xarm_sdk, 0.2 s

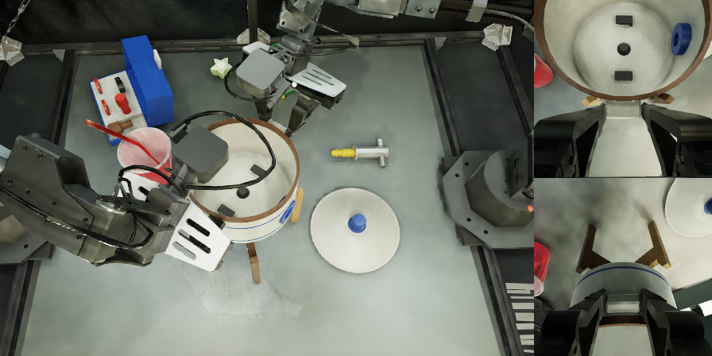R 43 -39 227, -38 26 -89, -60 -80 2, 34. L -112 74 233, 38 -27 -89, -58 -81 0, 34. Camera -317 -14 778, 44 -1 -90, -3 -100 0
right.set_servo_cartesian([42.6, -39.0, 227.4, 178.7, 27.4, -37.1])
right.set_gripper_position(530)
left.set_servo_cartesian([-111.5, 73.6, 232.6, 180.0, -27.5, -35.4])
left.set_gripper_position(533)

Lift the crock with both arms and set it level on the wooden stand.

right.set_servo_cartesian([36.8, -34.2, 234.3, 179.6, 28.0, -36.0])
right.set_gripper_position(310)
left.set_servo_cartesian([-121.2, 75.3, 233.8, 180.2, -28.0, -34.5])
left.set_gripper_position(319)
